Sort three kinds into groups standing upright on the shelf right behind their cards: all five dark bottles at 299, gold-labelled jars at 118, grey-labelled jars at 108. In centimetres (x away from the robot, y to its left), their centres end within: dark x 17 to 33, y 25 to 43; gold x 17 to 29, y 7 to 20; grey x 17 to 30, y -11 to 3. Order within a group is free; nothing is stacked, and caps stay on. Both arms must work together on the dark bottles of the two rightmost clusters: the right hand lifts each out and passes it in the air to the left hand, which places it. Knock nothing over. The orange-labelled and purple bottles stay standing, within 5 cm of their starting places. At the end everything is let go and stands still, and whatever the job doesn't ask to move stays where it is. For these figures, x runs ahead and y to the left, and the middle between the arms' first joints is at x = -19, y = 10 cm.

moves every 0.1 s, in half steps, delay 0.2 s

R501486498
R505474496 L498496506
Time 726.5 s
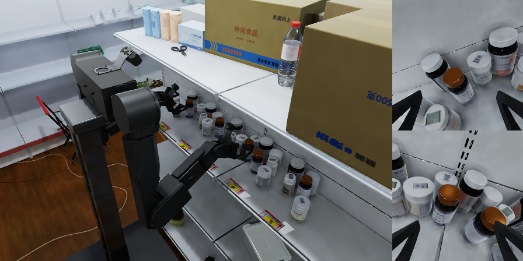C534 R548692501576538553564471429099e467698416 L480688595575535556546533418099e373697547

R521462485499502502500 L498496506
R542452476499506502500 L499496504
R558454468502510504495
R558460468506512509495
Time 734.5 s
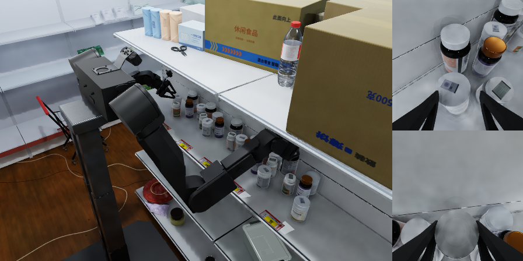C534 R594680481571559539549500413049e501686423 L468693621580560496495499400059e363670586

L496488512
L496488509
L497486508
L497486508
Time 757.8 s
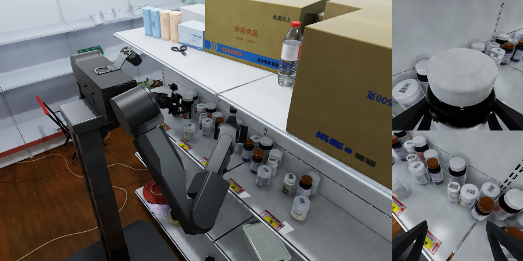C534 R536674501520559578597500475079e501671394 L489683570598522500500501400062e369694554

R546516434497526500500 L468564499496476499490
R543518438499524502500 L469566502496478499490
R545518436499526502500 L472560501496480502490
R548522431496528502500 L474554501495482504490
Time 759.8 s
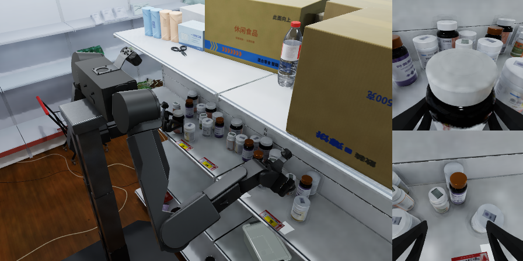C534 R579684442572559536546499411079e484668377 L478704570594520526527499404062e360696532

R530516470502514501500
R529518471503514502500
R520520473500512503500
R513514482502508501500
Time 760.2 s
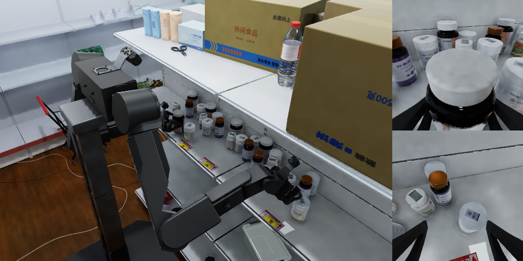C534 R583687436575560529537499407079e484670378 L478704570594520527527499404062e360696532

R512514487502508501500
R513516489502508501500
R514516491502506501500
R512518491502506501500
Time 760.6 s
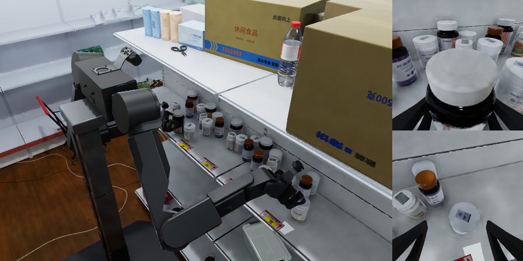C534 R586689433576560526533499406079e484670379 L478704570594520527527499404062e360696532

R512522491500506503500
R510522493502506504500
R506518495
R501514498
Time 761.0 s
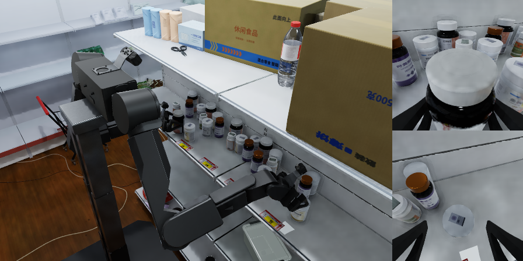C534 R588690431577559524530499405079e485671380 L478704570594520527527499404062e360696532

R500512500
R500510500
R500510500
R500510500
R500508500
R502504501
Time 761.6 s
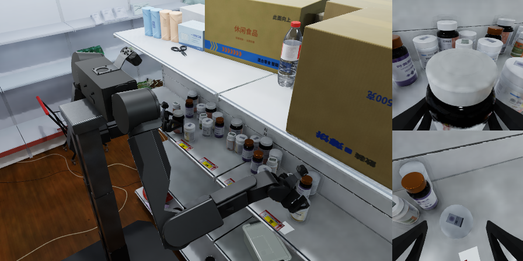C534 R589691430577559523529500404079e485671381 L478704570594520527527499404062e360696532

hold
hold
hold
hold
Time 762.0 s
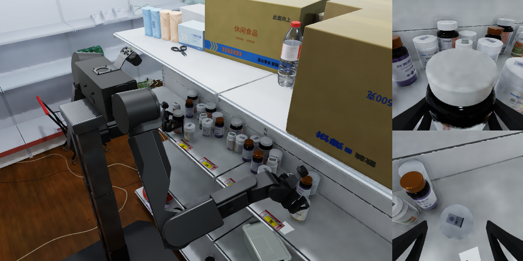C534 R589692431577560523528500404079e485672381 L478704570594520527527499404062e360696532

R509514504 L500500500500500500530
R520526507 L500500500500500500530
R522536507 L498478499499500502526
R518538503 L498456499499500502507
R510534500 L503424500499500502500
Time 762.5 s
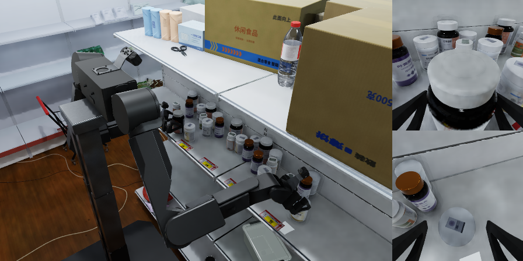C534 R591694432577559523528500404079e486672383 L478704570594522527528499404086e360696532

R504528501 L506412499499500504500
R503514500 L518402503502498504496
L525396506500498503500
L538408508498496503491
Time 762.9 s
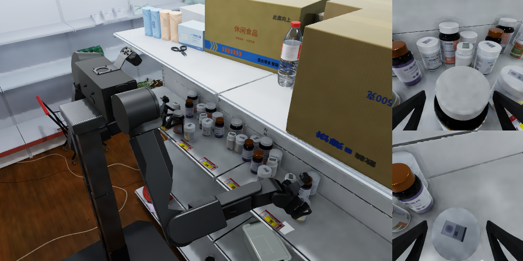C534 R593700432577560522528500404079e488673385 L477696571591531527529499404089e362696533

R502496501 L547422510499496504494
R502496501498500499460 L560452517499496504500
R500496500498500499460 L567474517498498506500
R499498502500498500460 L571500522496496509500
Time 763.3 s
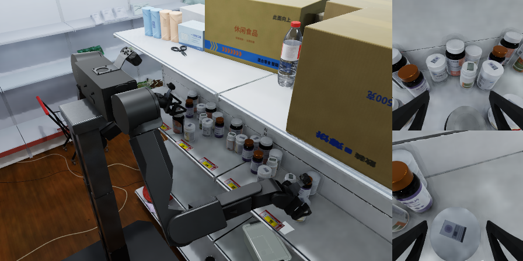C534 R593701432577560522528500404072e488673385 L483682575587538531534500406080e375699538

R499498502500498500460 L574514527496496509500
R498498499500500500460 L574520525496496509500
R498500499500500500460 L573520526496496509500
L550514510495500506500
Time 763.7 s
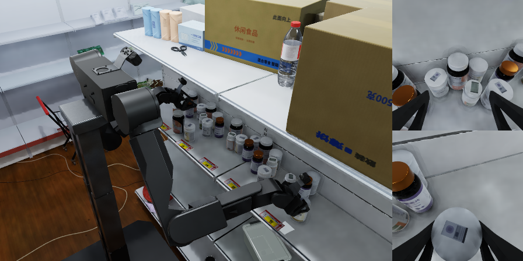C534 R594701432577560522528500404053e488674385 L495681580583543535539500408080e390700543

R497488500 L543512509497500508500
R496476502 L541512512498498506500
R496468505 L548512513496498505500
R500468503 L536504504
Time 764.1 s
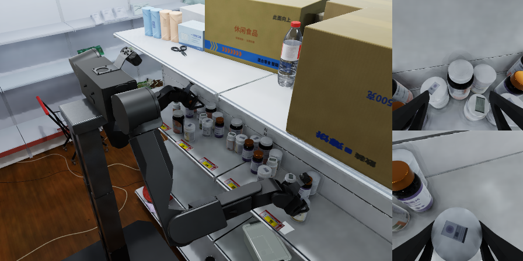C534 R593700432576561522528500404053e488673385 L504683584580548536541500409080e400699545

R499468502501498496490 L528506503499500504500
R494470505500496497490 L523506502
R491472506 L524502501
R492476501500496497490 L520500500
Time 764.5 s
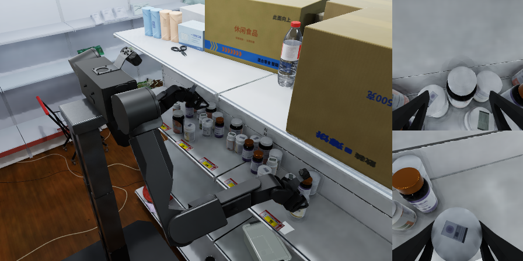C534 R592697434576561523529500404053e488673384 L509685587578550537544499410080e406698547

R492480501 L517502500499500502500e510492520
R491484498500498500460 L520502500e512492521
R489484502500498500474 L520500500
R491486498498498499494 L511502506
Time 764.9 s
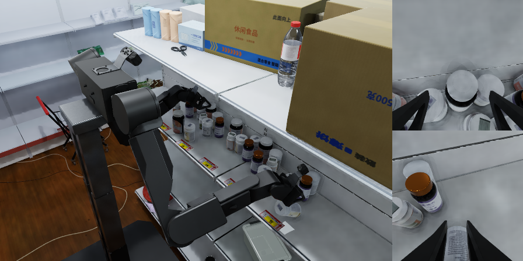C534 R591693435576560525531500405015e488672383 L512685587577551538545498411080e408698548

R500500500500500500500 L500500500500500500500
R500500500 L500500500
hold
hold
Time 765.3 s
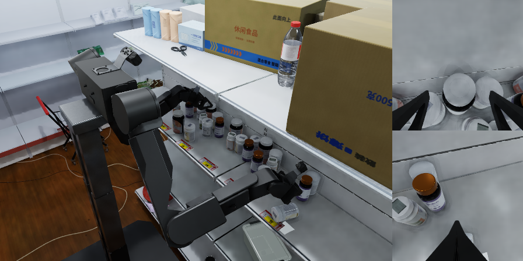C534 R590692436575560526532501405000e487672383 L513685588577551538545498411080e409697549

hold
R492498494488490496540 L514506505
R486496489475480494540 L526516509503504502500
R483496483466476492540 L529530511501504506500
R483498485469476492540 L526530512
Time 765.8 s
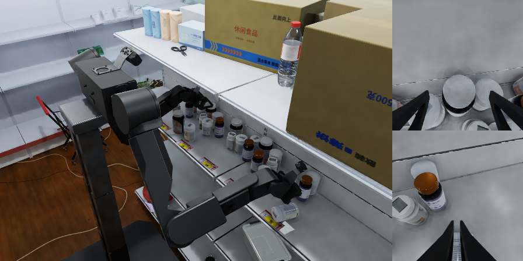C534 R589692436575561527536497407018e487671382 L514686588578550538545498411080e410697549

R480498490470476493540 L514530508
R478500489468476493529 L509528502
R483498490469476492512 L506516499
R483498493470476493500 L503510500e498496513
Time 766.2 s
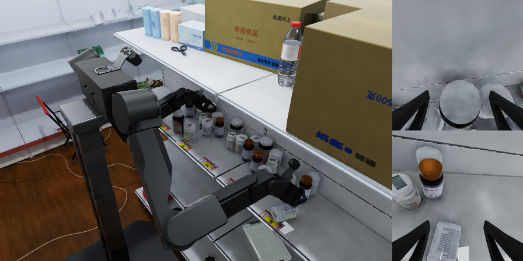C534 R586691433574562526550475417076e488662374 L518690590577551538545499410080e411696550

R482500491469476495500 L503504500e497496515
R482500491468474493500 L500504503
R483500493469474492500 L498502509
R483502493470474493500 L500502507
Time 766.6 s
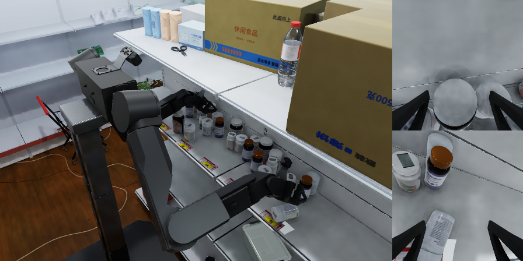C534 R583690431573563525560456433083e489652369 L519692589578551537543499410080e411696551

R482504494471474496500 L501500506502500501460
R483502493469474495500 L502500501502500501460
R485502494469474495500 L500500500502500501460
R482504494471474496500 L500502500502500501460
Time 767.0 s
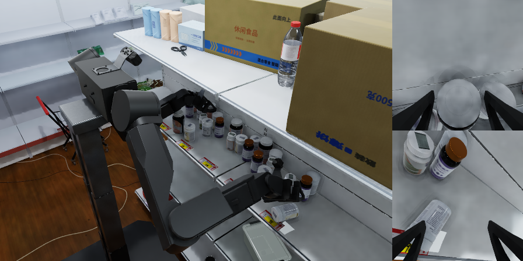C534 R581690430572565524567441455083e491643365 L518692590577552537544500410057e411696552

R482504497472474494500 L498500499500500500460
R484504495469474495500 L498500499500500500460
R484504498471472496500 L500486500
R484504498471472496500 L500472500
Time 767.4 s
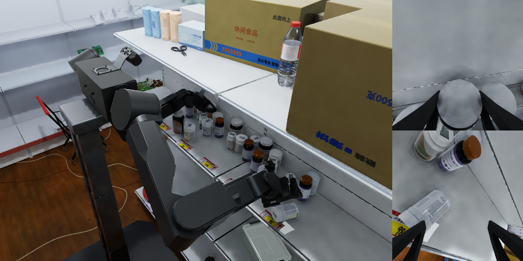C534 R579690428571566523570431480083e494633363 L519692589577552537543500410048e411695552

R485506497471474496500 L500456500
R484508498471472496500 L501444498
R484508498472472494500 L503430502503500492490
R484508498471474496500e515466503 L506426505504500491490
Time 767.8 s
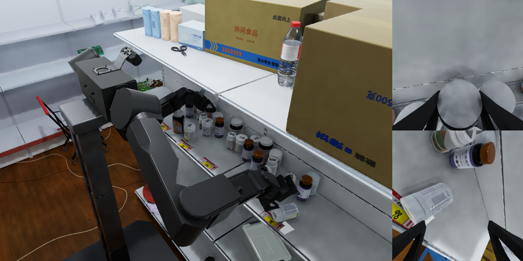C534 R577690427570567523568427507083e497625363 L518691589575555536543500410048e412695553

R483510500472474497500 L505428506503498492490
R486506502474472495500 L504434505502496494490
R486508499471472496500 L503432502503496492490
R486510499472472497500 L503432500504496491490e519488514
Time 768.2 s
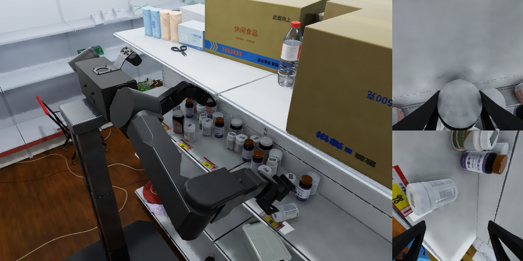C534 R575691427569568522561428533083e500618364 L518683590575555537544500410048e415693555

R486510502472472497500 L504428498503498490490e518486516
R486510499472472497500 L505424494504502491490
R486510502472472497500 L494422498504502491490
R487510501477476498500 L488428496504504491490
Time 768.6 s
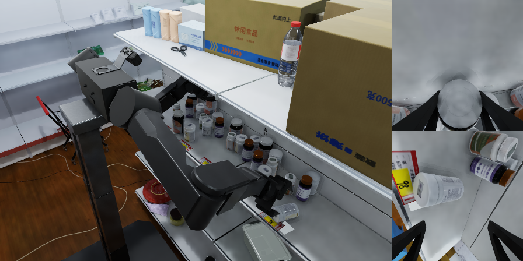C534 R574692426568570522549434557083e504611367 L518675590574555539546500411048e418691557

R490506503481482499500 L490442497504502491490
R490510500481482499500 L493462500503500492490
R489510502475474497500e523470522 L497476500
R489512502472470497500e529466529 L497478500
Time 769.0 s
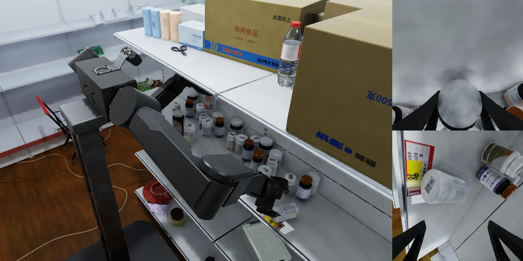C534 R573693426567571521538443573083e508606370 L517667590576553538545500411048e420690559

R488512503474470498500 L498478499
R498502506474472495500 L498478499
R498500509476472495500e537462544 L500478500
R492512504472468497500 L500482500
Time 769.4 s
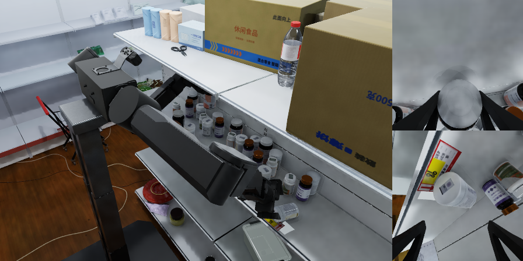C534 R571695426565573520521457588083e514600375 L517667589576553538545500411048e420690560

R487518498471472499500 L499490502
R488518499471472499500 L499496502
R490514503472470497500
R490516503474470498500
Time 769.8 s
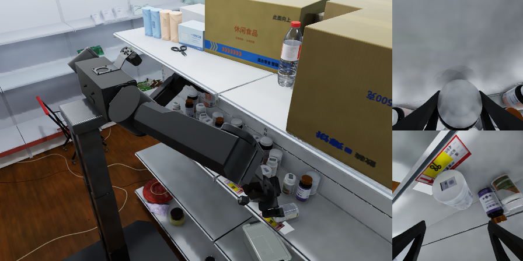C534 R571696427564574520501473596083e520594384 L517664589577551538545500411048e420690560

R490518500474472498500 Le496496509
R493518500472472497500 Le497496510
R496516502472470497500
R496512499483482500500
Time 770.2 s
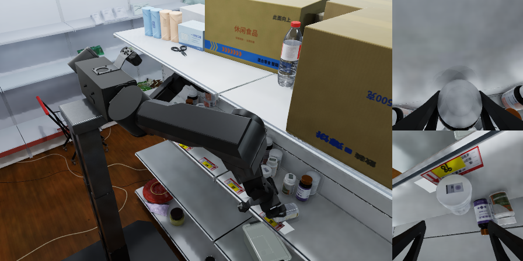C534 R571698428563575520481490598083e526590392 L517664590577551538545499411048e420690560

R496508495494496501500 L502498497
R498504493
R498504493
R498504493
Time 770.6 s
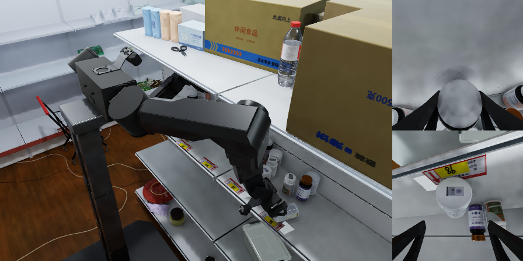C534 R570699429561576520470499595083e529589398 L517664590577551538545500410048e420689561

R499504494
R498504496
R498504496
R500502497
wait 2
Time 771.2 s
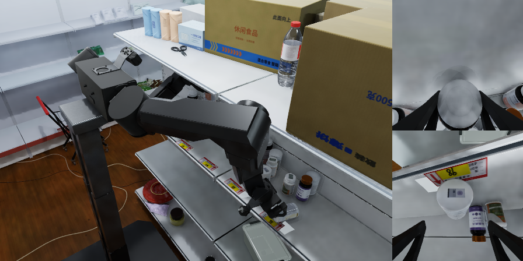C534 R570699429561577520470499595083e529589398 L517664590577551538545500411048e419689561

hold
R510512503500496500500 L478500499499500502490
R521522505 L457500498499500504490
R528536506498494499500 L434502499499502504490
R531538513500492497500 L424510499496502505490
R526536512498494496500 L416508506
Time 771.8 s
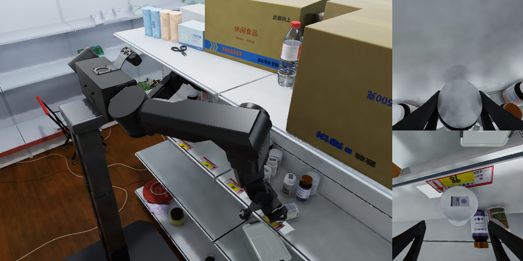C534 R571704428560577520469499595083e531592400 L512662589577552538544501410048e417689562

R517532507 L420502504498498503490
R510524510 L420502504496500505490
R508516513 L422504505e424498519
R508506513 L419510512499498504490e415494522
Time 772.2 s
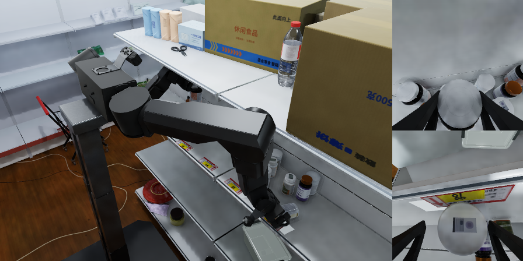C534 R574711428560577521467501594083e535598405 L498663589575556535543500410048e405691564

R508498513e509496524 L419514512500500507490
R506496512e509494524 L423518510496498505490
R504496508 L421520509496496505490
R505496506 L428536504e401486499
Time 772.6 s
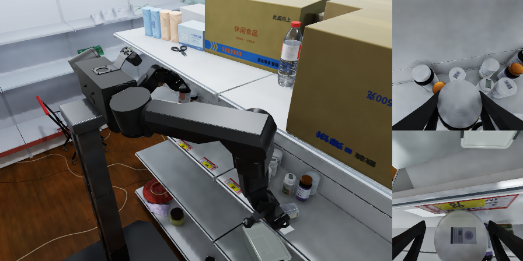C534 R574713428560577521467500595083e536600408 L483665590574558534542500409048e390690567

R505494506 L437546501e398484494
R504494508500498500460 L451566496502498504490
R504494508501498498460 L467576488498498499490
R504496505501500498460e506496519 L477582491498498496490
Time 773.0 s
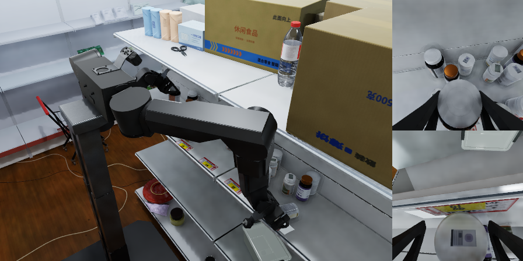C534 R574714428560577521467501594077e537600410 L471670591573558535543501410048e373689566

R499500502500500500460e507496518 L481586499500496497490
R502500501497498500460 L489586502496496499490
R500500500500500500460 L494578501496496499490
L498560503496496499490
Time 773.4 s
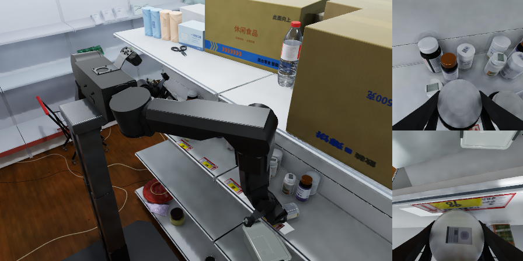C534 R575713430560577521466500594053e537599412 L468682589577552536542502409048e362689558

L498550499496496499490
R500480500 L500534497
R501460498 L496528495495498504490
R500444507 L495522496495498504490
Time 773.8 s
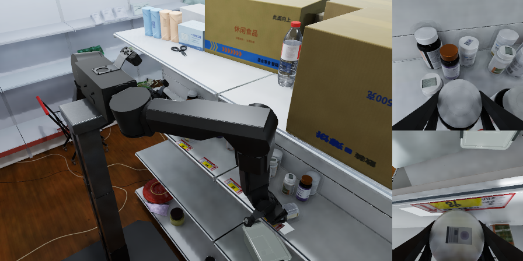C534 R575713429560577521466501594053e537598411 L468689590578550538543501410048e359690554

R491452506 L495520496
R484466501 L497520498
R486480502 L497520498
R489484502 L497514498
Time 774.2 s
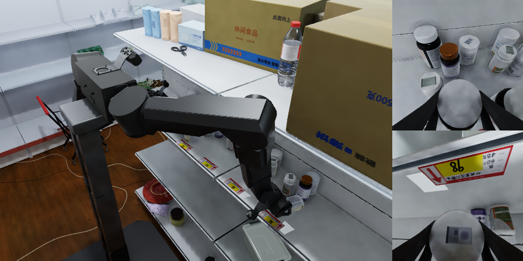C534 R577703430561576521466501594053e534590408 L468690590578550538543501410048e359690553

R490484500 L497510500
R492484501e494482501 L498504499
R492486504
R489488502
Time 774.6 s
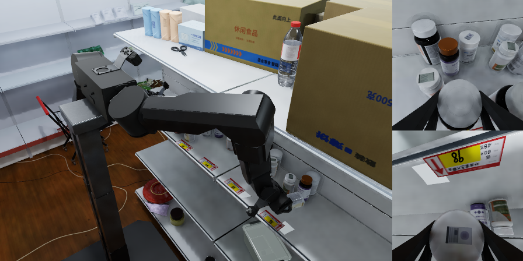C534 R576699429561576521467501594053e532587407 L468692589577552537544500410048e359690552

R492484507
R494482508
R494488505
R494496505
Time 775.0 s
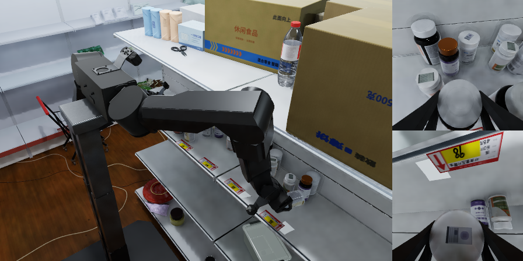C534 R576696429561576521467501594053e531584406 L468692589577552537544500410048e359691552

R492500507
R492502507
R492502507
R494502505
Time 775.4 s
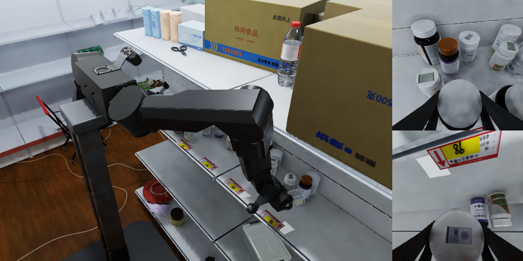C534 R576695429561576521467501594053e531583406 L468692589577552537544500410048e359691552

R495502504
R496502502
R497502500
hold
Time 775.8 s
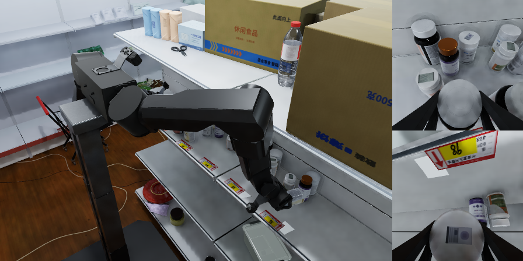C534 R575695429561576521466500594053e531583406 L468692589577552537544500410048e359691552

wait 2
R500498500510512503490
R500498500521524505490
R500494503528528506490
R502492504529530504490
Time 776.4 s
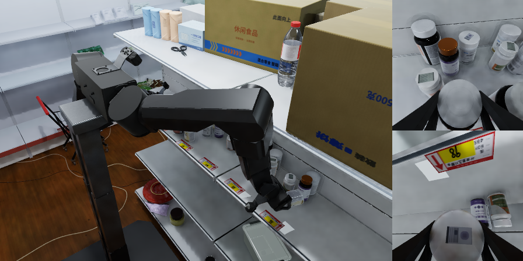C534 R575695429560577520472497596053e531583405 L468692589577552537544500410048e359691552

R505490506528530503490
R504490508528528503490
R504490508529528504490
R504490505529528504490
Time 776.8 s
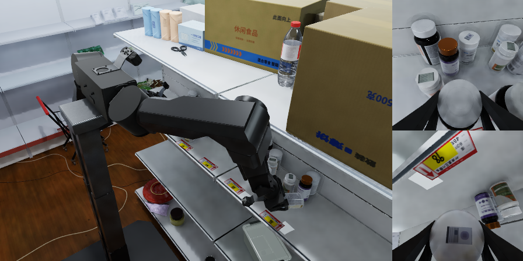C534 R574695429561577521493479597053e527586397 L468692589577552537544500410048e359691552

R504490508528528503490
R504490508529528504490
R503492510529528504490
R504492505529530504490
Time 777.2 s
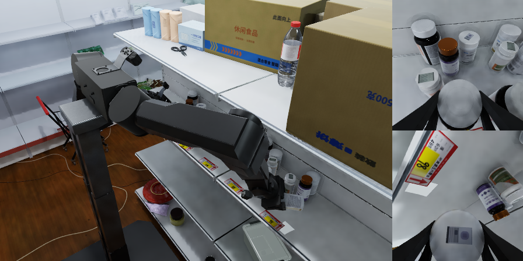C534 R574694429562576522515462591053e523589389 L468692589577552537544500410048e359691552

R504490505528526503490
R502492504528526503490
R504490508529528504490
R504490508528528506490
